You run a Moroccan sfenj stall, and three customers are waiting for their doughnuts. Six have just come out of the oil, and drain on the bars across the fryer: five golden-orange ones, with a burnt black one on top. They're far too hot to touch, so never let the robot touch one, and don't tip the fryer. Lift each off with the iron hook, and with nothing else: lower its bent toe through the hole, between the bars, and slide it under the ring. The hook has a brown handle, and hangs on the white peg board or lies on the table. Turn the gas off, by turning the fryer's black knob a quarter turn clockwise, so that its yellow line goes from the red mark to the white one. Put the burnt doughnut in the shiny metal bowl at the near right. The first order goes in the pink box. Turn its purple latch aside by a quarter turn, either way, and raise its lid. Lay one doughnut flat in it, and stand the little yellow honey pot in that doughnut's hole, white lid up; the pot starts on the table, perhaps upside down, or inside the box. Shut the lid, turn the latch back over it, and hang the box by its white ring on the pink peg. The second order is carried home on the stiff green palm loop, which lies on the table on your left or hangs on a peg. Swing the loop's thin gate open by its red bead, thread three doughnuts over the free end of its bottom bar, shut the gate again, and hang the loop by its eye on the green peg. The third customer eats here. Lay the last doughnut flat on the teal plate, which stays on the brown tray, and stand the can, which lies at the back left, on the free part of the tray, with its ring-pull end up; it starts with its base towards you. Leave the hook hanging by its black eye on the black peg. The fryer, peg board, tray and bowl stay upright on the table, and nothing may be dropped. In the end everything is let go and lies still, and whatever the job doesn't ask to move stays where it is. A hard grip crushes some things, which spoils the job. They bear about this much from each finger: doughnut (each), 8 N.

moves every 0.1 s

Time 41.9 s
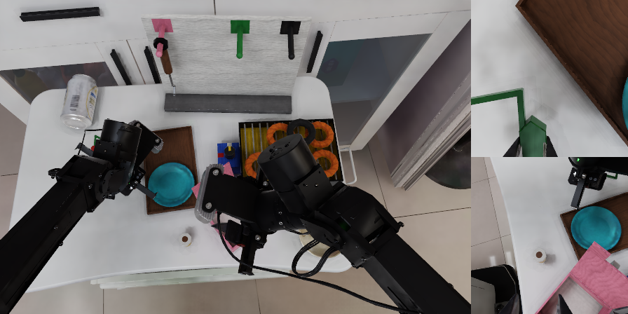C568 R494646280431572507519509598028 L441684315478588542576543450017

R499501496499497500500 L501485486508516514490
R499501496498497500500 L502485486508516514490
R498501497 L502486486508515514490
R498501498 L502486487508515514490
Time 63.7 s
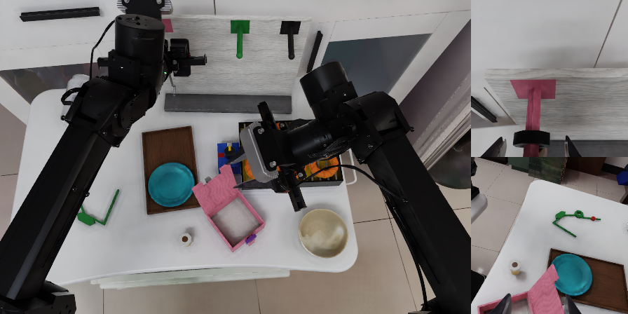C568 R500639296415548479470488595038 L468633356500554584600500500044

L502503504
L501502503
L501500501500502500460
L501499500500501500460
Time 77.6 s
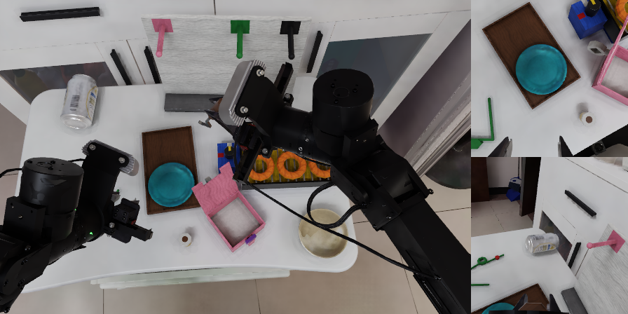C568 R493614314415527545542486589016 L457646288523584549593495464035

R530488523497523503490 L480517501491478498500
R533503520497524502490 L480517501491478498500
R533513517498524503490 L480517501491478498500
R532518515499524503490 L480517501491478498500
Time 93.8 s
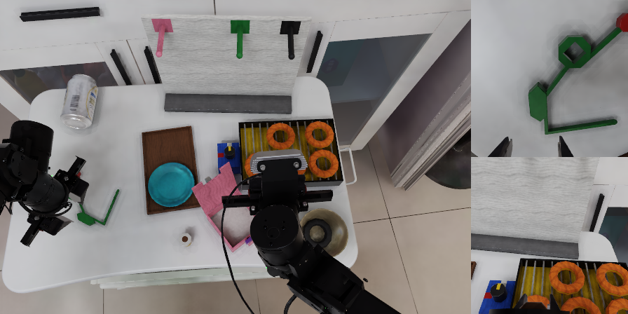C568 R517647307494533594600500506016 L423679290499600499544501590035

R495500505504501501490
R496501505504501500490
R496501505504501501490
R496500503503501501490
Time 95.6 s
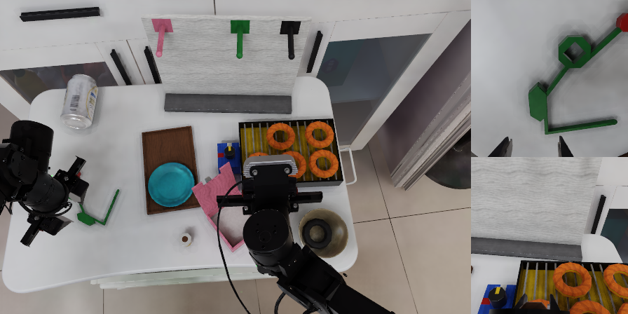C568 R515654309496528596600500504016 L423679290499600499544501590035

R498517501
R499509502
R499502508
R499502512
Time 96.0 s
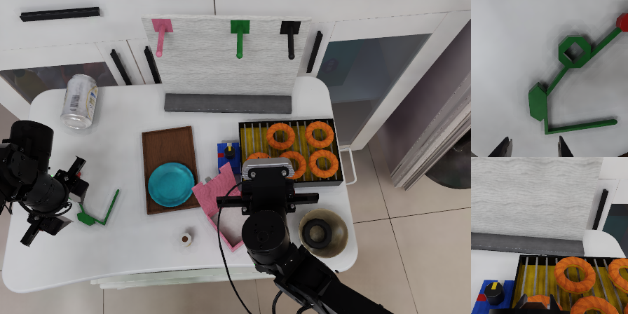C568 R515657310496528596600500504016 L423679290499600499544501590035

R498500514
R496498514
R497492509
R497486503
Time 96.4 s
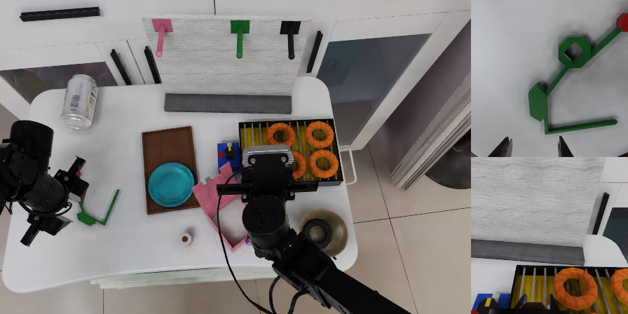C568 R515656316497528596600500503016 L423679290499600499544501590035

R498483495503499500490
R499482490506499501490
R500482487509499501490
R501482487510500501490
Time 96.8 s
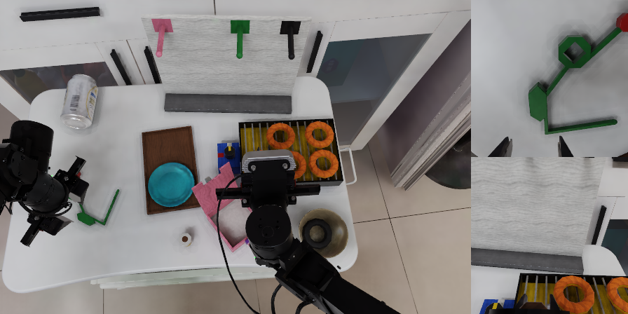C568 R514652313496522597600500504016 L423679290499600499544501590035

R501478484510500501490
R501476480510500501490
R501475478510500501490
R501477477510500501490
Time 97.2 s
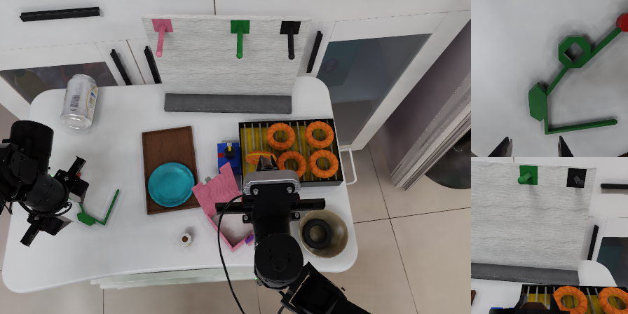C568 R515645306496510599600500504016 L423679290499600499544501590035

R501484486507500501490
R500491495503499501490
R500497499
hold
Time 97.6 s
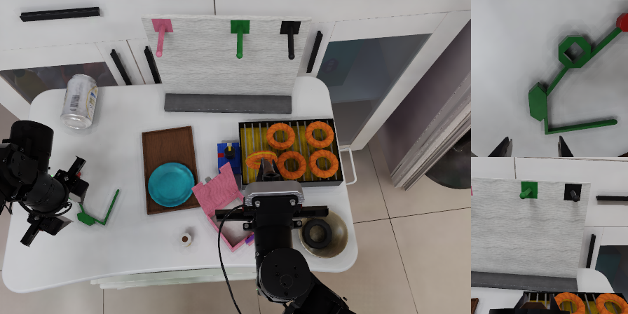C568 R515641303496504600600500504016 L423679290499600499544501590035

hold
hold
hold
hold
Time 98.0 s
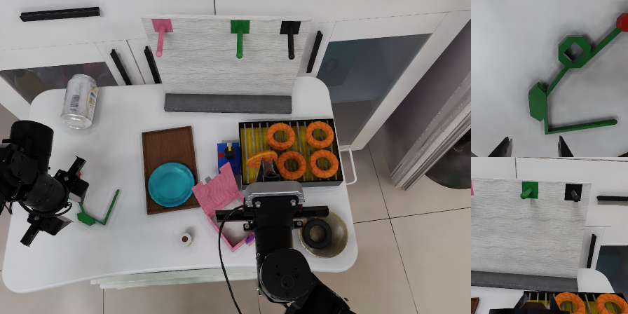C568 R515640303495504600600500505016 L423679290499600499544501590035

hold
hold
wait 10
R500500495499497499490
R501500491497494499490
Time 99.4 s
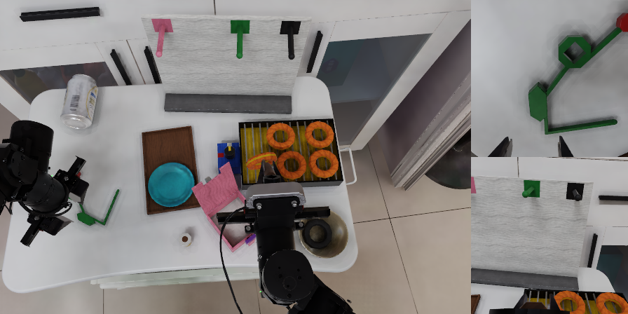C568 R515640301493505600600500507016 L423679290499600499544501590035

R502500484495490498490
R502501478493486498490
R502502476492485497490
R501503475492484497490
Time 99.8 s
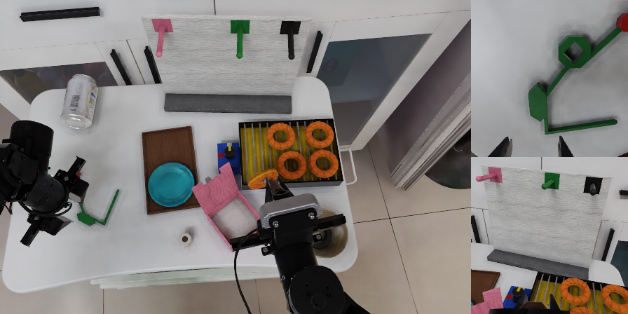C568 R517639293476513596597498524016 L423679290499600499544501590035

R500505475491484496490
R497504475491484496490
R489504479491484496490
R483503484492485496490
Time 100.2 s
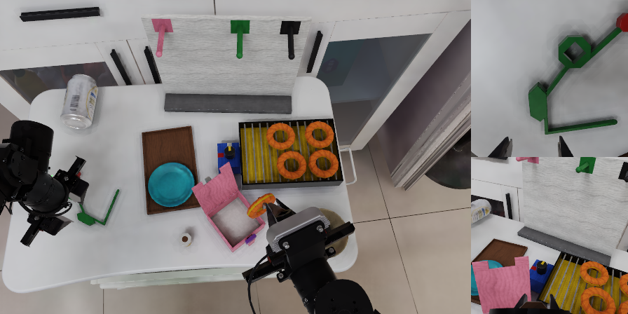C568 R515640284458524587590498544016 L423679290499600499544501590035

R486501491495490498490
R487500496496492499490
R486499499496492499490
R486499500496492499490
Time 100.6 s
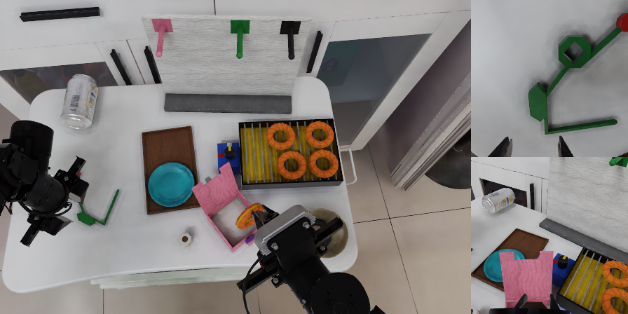C568 R511640282449530581585499553016 L423679290499600499544501590035

R488500500497493499490
R491500500498495499490
R494502500499497500490
R495504501499497500490
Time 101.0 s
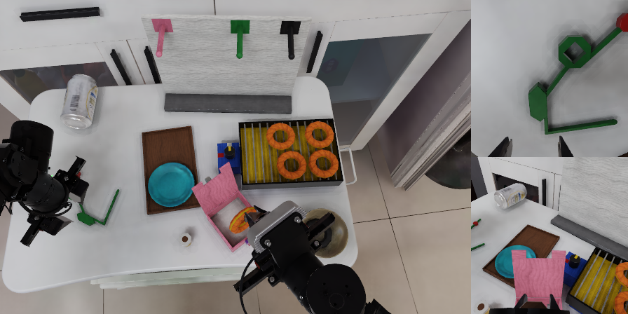C568 R508641282444533576581500559016 L423679290499600499544501590035

R494505502499497499490
R494506501499497499490
R496502501
R498500501
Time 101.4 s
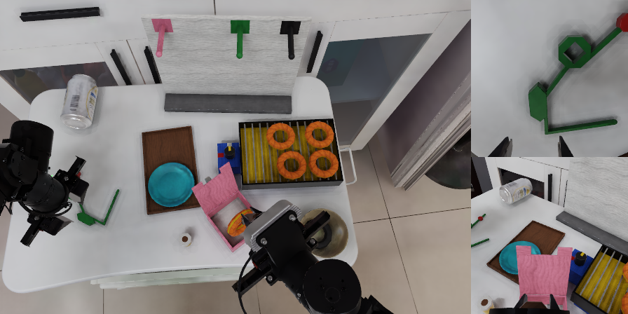C568 R506643282442535574579501562016 L423679290499600499544501590035

R499499501
R498499501
R499500502
R499499502
R499499501
R499498501
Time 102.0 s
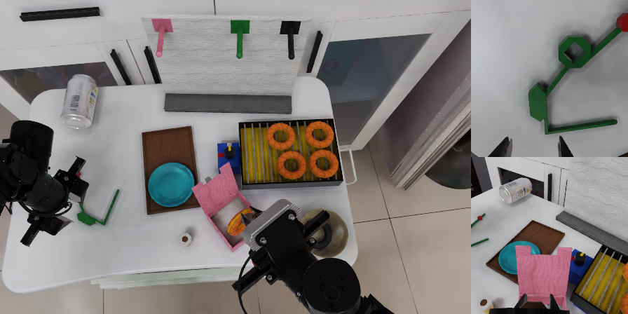C568 R506643282442535574579500562016 L423679290499600499544501590035

hold
hold
hold
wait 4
R499516501495500496490
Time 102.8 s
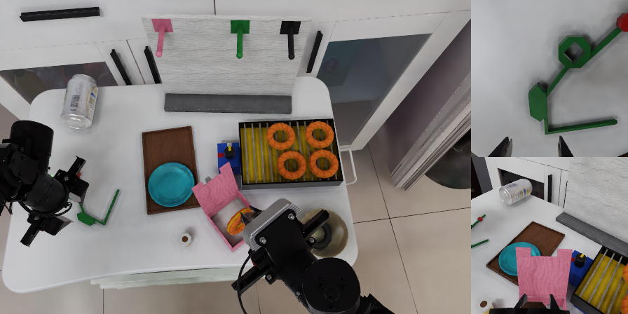C568 R506643282442535574579500562016 L423679290499600499544501590035

R499531502490500492490
R504536495491500493490
R509532488495500497490
R502521497495500497490
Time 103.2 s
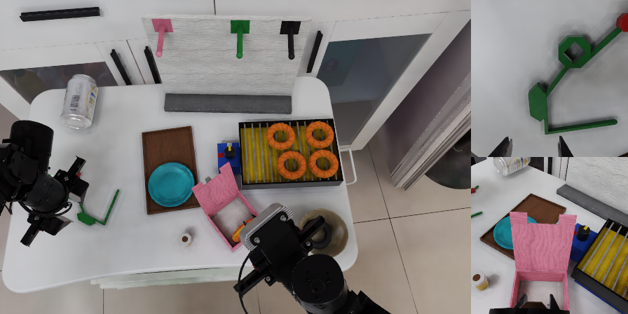C568 R507654281446546570579499562016 L423679290499600499544501590035

R492512509494500496490
R488509514493500496490
R489512514492500495490
R490512512491500495490
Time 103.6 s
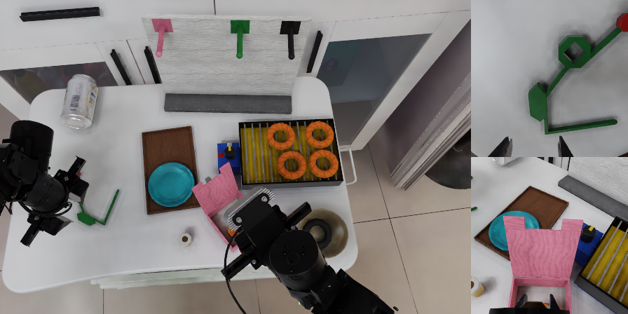C568 R503657287448553567579499562016 L423679290499600499544501590035

R491513511491500495490
R492514509492500494490
R493515508492500494490
R495515507492500495490
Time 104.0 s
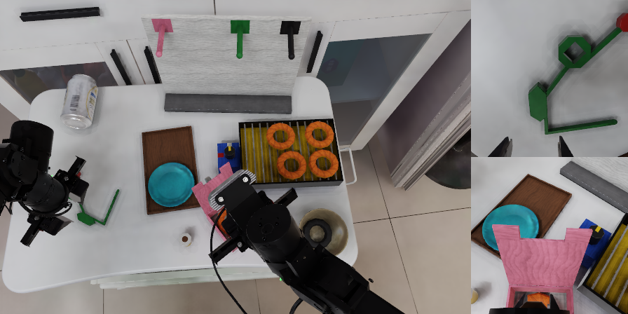C568 R499660292452562562578499562016 L423679290499600499544501590035

R496514505493500496490
R497513504494500496490
R497512503494500496490
R499510500494500497490
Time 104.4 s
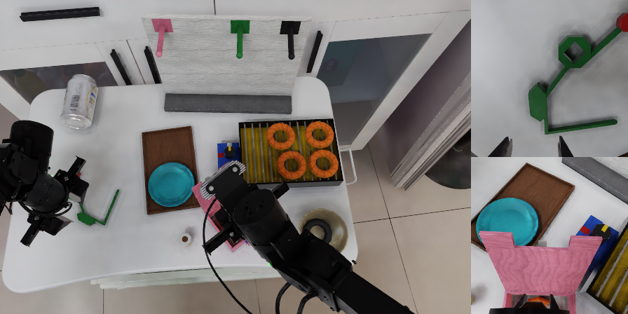C568 R497664294454567558578499562016 L423679290499600499544501590035

R502509497495501497490
R505507493496501498490
R509505490
R510501488
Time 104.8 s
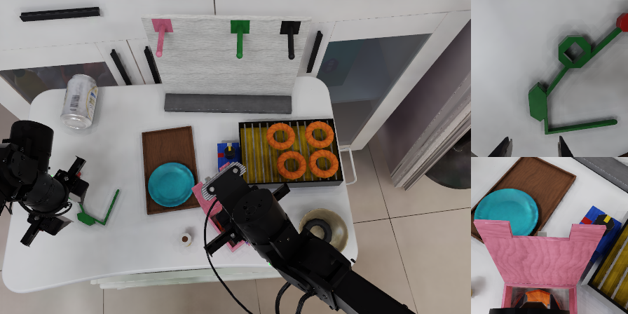C568 R498665293456569557579500562016 L423679290499600499544501590035

R510497487
R508486490
R507477492
R505462494
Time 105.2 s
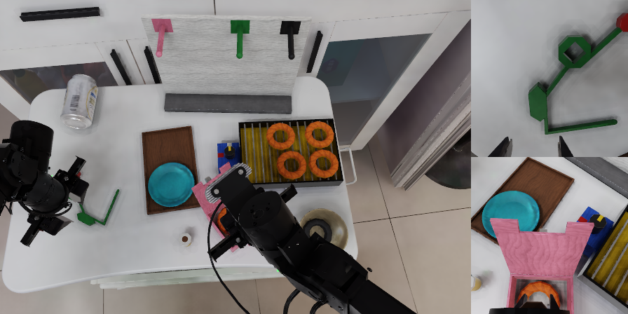C568 R500657291455569557578500562016 L423679290499600499544501590035

R505454495
R505473495
R506495495
R505507495497501497490
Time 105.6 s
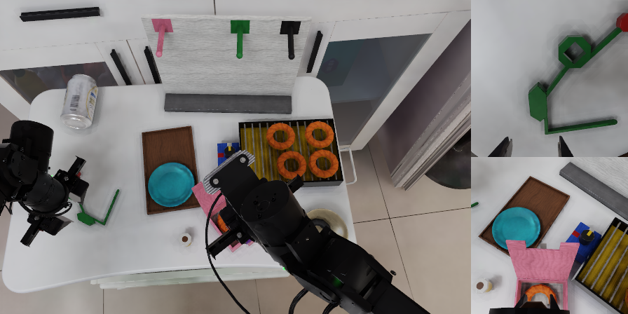C568 R500647290455569557579500562016 L423679290499600499544501590035

R503505497
R503504497
R502504497
R502503498
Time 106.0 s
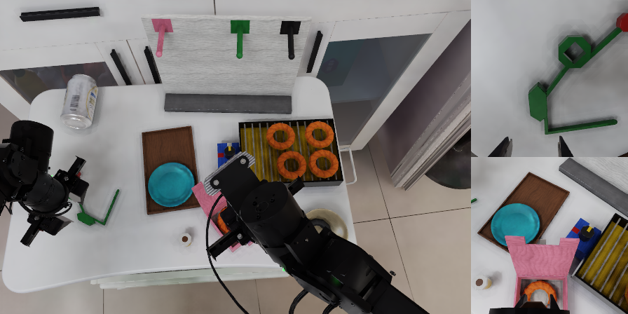C568 R500648290456570556579500561016 L423679290499600499544501590035

R501502499
R501502499
hold
hold
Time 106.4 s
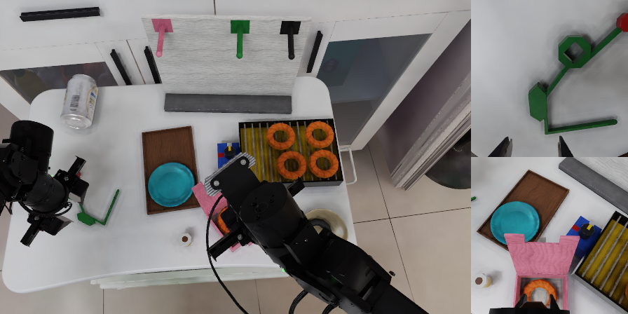C568 R501648290457570556579500561016 L423679290499600499544501590035

hold
hold
R506488509504505502490
R512477517508510503490
R518474526511513505490
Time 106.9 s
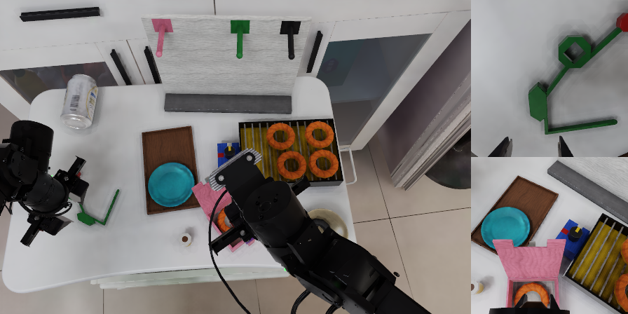C568 R503645293460567562583498556016 L423679290499600499544501590035

R520476531512514506490
R522484533512514505490
R522491533512514505490
R522491534512514505490
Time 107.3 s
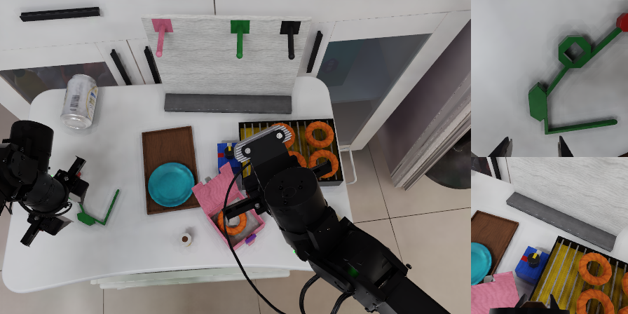C568 R512641305469556577592496539016 L423679290499600499544501590035

R522490534512514506490
R522492535513514505490
R522497535512514505490
R520501531511513504490
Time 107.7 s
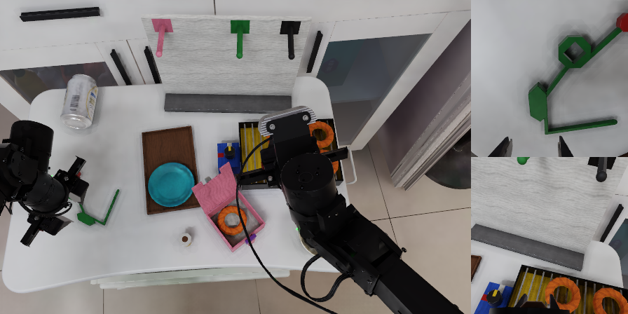C568 R520640317482543588597496522016 L423679290499600499544501590035

R517503526510511504490
R513504521509509504490
R508506514507507503490
R505507509506505503490
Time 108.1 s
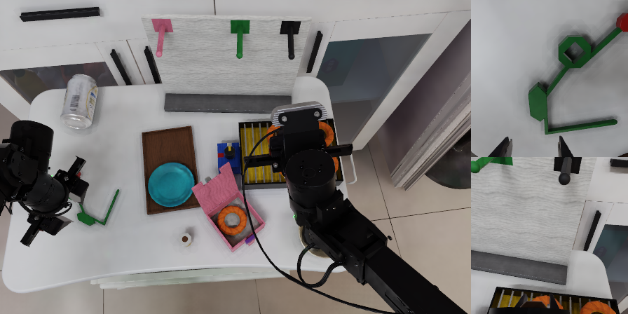C568 R525644323490535593599498511016 L423679290499600499544501590035

R503507507504504502490
R502505506504503502490
R503504505504503502490
R503504505503503502490
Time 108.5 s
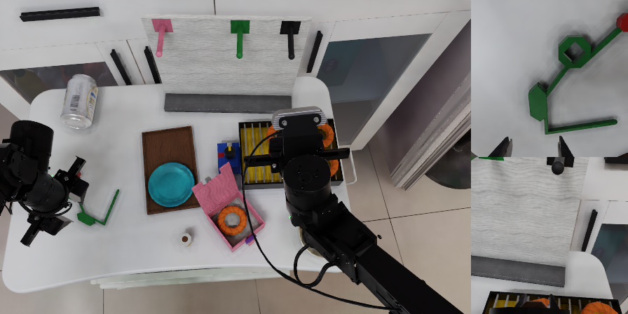C568 R525647325493531595600499508016 L423679290499600499544501590035

R503504505503503502490
R503504505503503501490
R502502504502502501490
R501500503
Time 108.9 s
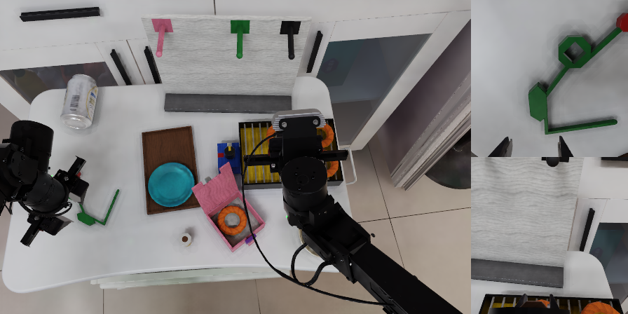C568 R526649326495530595600499505016 L423679290499600499544501590035

R501498502
R501499502
hold
R501499501
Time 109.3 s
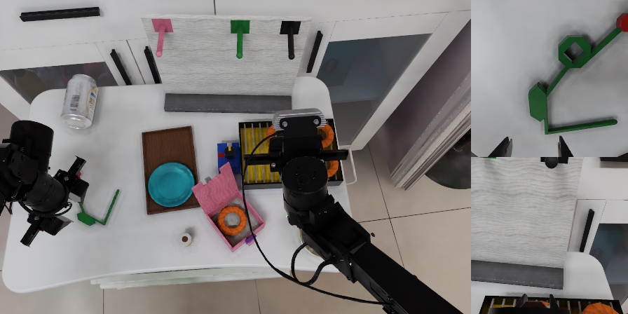C568 R526649326495529595600500505016 L423679290499600499544501590035

hold
hold
R500504501
R501510501501500501490
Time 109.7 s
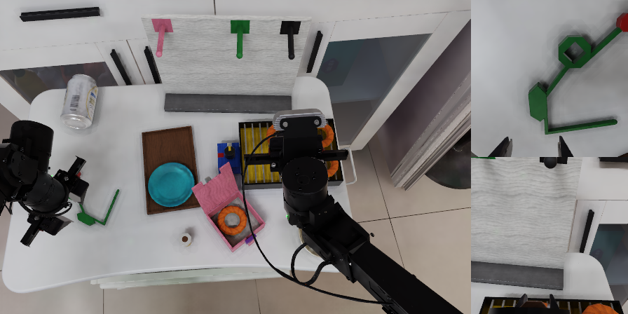C568 R526649326495529596600500505016 L423679290499600499544501590035

R501519501
R499523501
R498516502
R498508503
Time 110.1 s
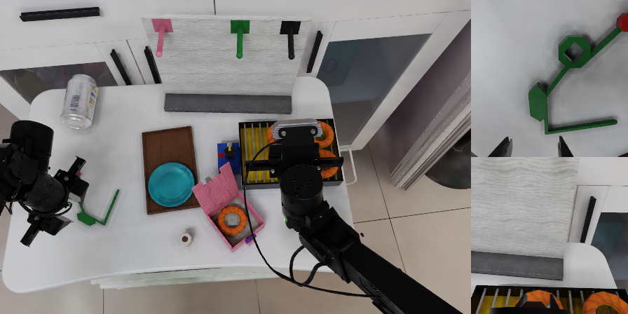C568 R526658327496529596600500504016 L423679290499600499544501590035

R498501508
R498500512
R498498514
R497497514
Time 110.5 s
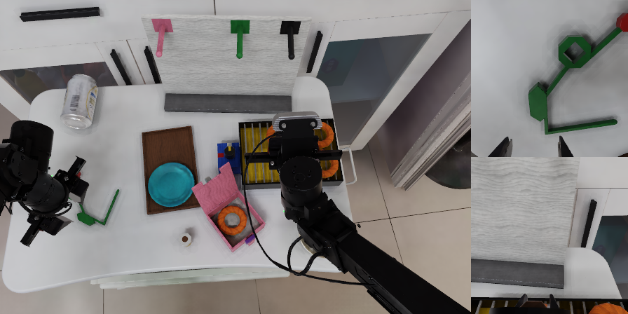C568 R526658331496528596600501504016 L423679290499600499544501590035

R497492509
R497487504
R498477491507499499490
R499469480514499500490
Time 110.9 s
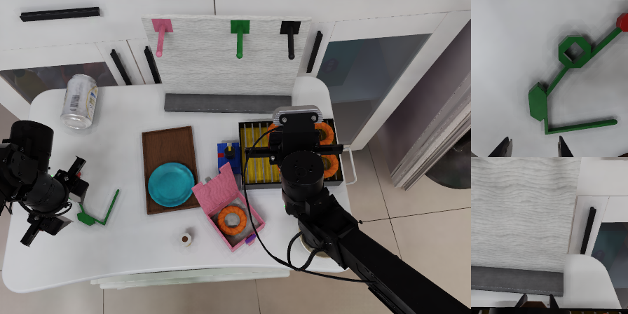C568 R526655332496527596600501504016 L423679290499600499544501590035

R500466477516500500490
R500469478513500500490
R501473478511500500490
R501475478511500500490
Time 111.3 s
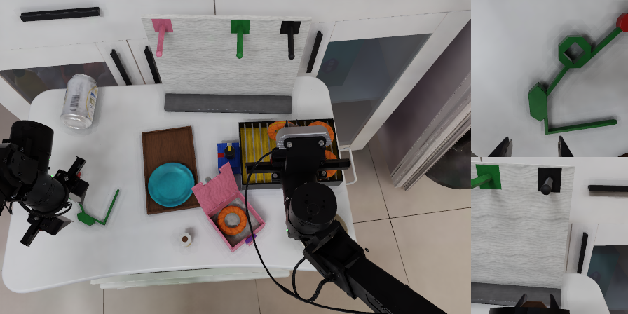C568 R527645322496509599600501504016 L423679290499600499544501590035

R500482487507500500490
R500489495504500500490
R500495499
R499497499
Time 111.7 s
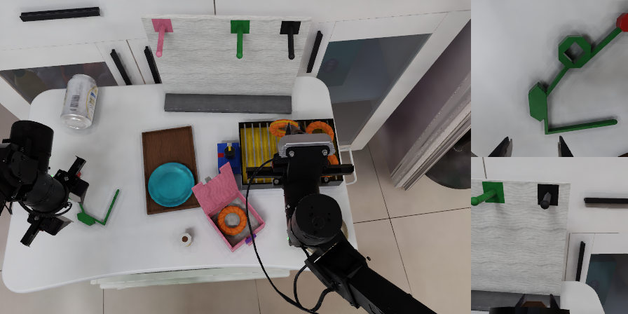C568 R527642320496505600600501504016 L423679290499600499544501590035

R499497499
R499497499
R499498499
R499498499
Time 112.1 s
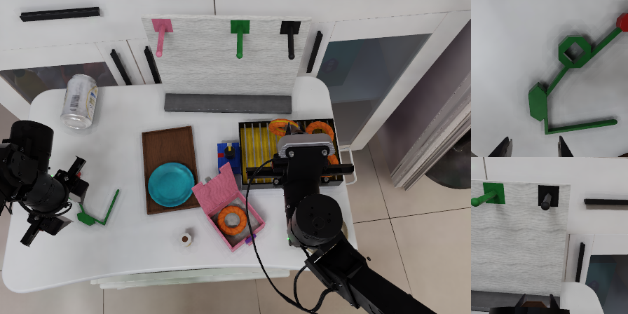C568 R527641320496504600600501504016 L423679290499600499544501590035

hold
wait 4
R489498499499498499490
R479496498497496497490
R468494498496494496490
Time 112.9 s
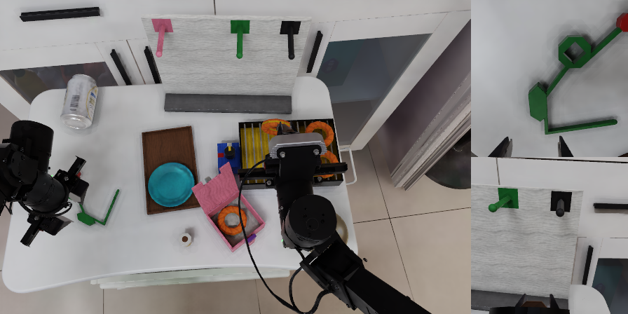C568 R523639319493504600600500507016 L423679290499600499544501590035

R465497498494493494490
R465500498494493494490
R464499498494494494490
R463499498494493494490
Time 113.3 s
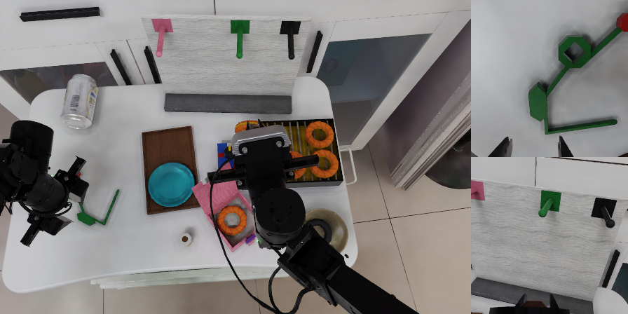C568 R507636318483511598598495517016 L423679290499600499544501590035

R464499498494493493490
R465500497494494493490
R463501494494493493490
R465502493494493494490
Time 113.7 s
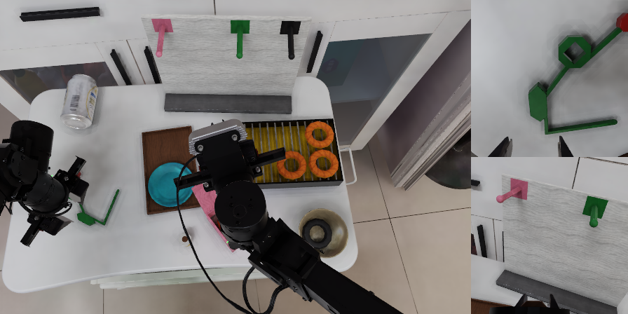C568 R495634316476517596596490526016 L423679290499600499544501590035

R468505488494493494490
R468509483494494494490
R470510481494494494490
R473512479494494494490
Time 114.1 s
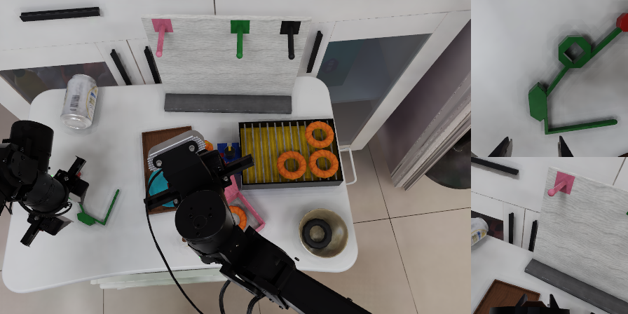C568 R482635310468525591592485536016 L423679290499600499544501590035

R475512478494494494490
R476512477495494495490
R478515478495495495490
R481515481495496496490
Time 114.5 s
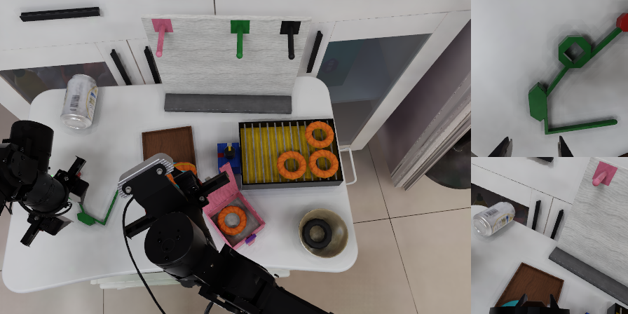C568 R472639300461533586587481546016 L423679290499600499544501590035

R484514485496496496490
R488511488497497497490
R491509491497498498490
R495510495498499498490
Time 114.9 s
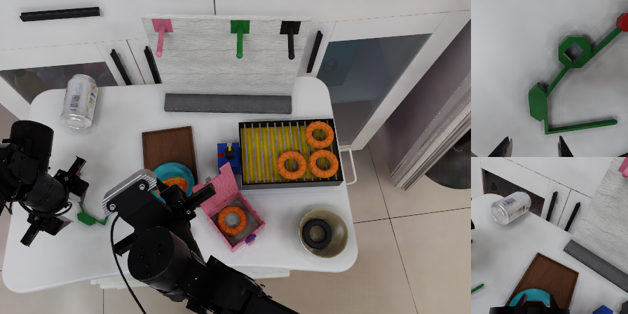C568 R467642295459536584584480550016 L423679290499600499544501590035

R500511500
R502512502
R502512502
R502510503
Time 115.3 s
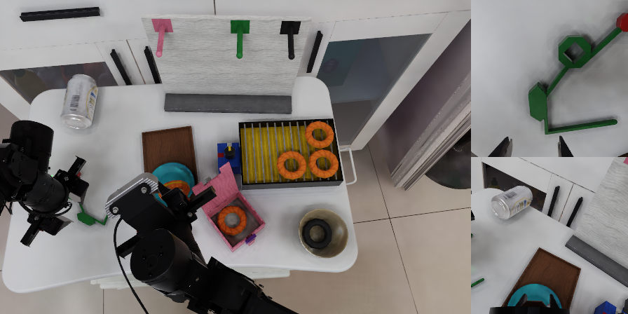C568 R468646295459538583584480551016 L423679290499600499544501590035

R502509503499500500490
R502508502
R501505502
R500502501
